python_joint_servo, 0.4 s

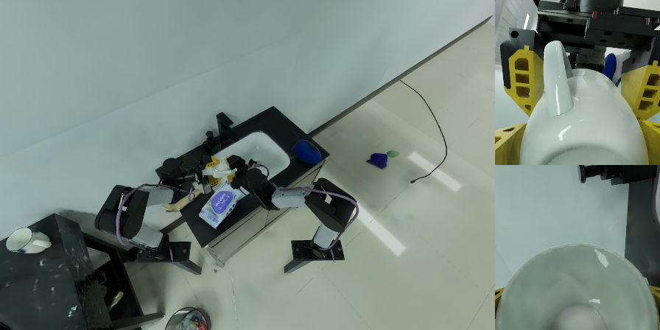R joints 54 98 43 46 10 100, 304 53 186, 71 69 -14, -20 0 -98, 83. L joints -15 88 26 58 61 73, 284 94 190, 24 -97 -3, -33 -5 -94, 76. Camera -166 -16 943, 53 -1 -85, -1 -100 1
right.servo_j([0.942, 1.704, 0.756, 0.798, 0.178, 1.743])
right.gripper.move(0.083)
left.servo_j([-0.262, 1.531, 0.459, 1.017, 1.072, 1.272])
left.gripper.move(0.076)

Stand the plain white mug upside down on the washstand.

right.servo_j([0.943, 1.698, 0.751, 0.798, 0.179, 1.744])
right.gripper.move(0.094)
left.servo_j([-0.262, 1.529, 0.460, 1.004, 1.072, 1.273])
left.gripper.move(0.057)
